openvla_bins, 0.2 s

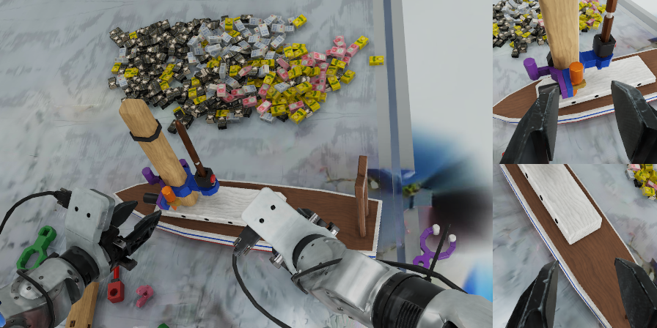R 56 86 673, -20 -16 97, 65 -76 1, 41. L -140 65 687, 52 -50 69, 85 33 -41, 37. Camera 717, -21 -55 -81

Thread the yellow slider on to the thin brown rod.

130 131 126 111 143 112 130 128 128 128 128 128 128 117
